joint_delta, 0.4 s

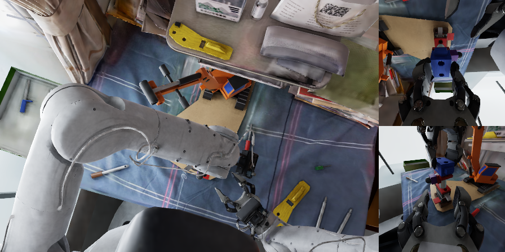R joints -14 -41 -63 -105 -25 24 -67, 252 -90 151, 51 86 0, 86 -51 1, 60. L joints -33 -95 39 -99 -19 -7 -49, 297 -19 192, -1 4 -100, -100 5 1, 43. Camera 218 8 1192, 16 4 -99, 27 -96 0

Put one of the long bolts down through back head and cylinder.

L506498504502505504505457
